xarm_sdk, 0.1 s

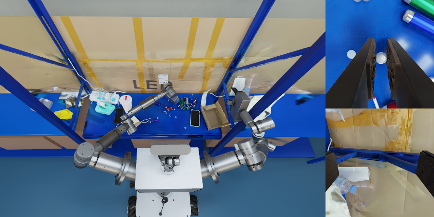R 397 -413 416, 92 2 -38, 38 -2 92, 78. L 595 -74 30, 20 -20 -96, -71 -71 0, 10. Camera -196 48 1307, 49 -3 -87, -2 -100 2
right.set_servo_cartesian([397.1, -412.8, 416.3, 112.4, -1.7, 90.5])
right.set_gripper_position(850)
left.set_servo_cartesian([595.1, -73.9, 29.8, 179.9, -16.7, -45.0])
left.set_gripper_position(104)

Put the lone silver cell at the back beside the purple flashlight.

right.set_servo_cartesian([397.9, -414.1, 418.0, 112.4, -1.7, 90.5])
left.set_servo_cartesian([596.1, -73.9, 38.6, 179.9, -16.8, -44.5])
left.set_gripper_position(36)
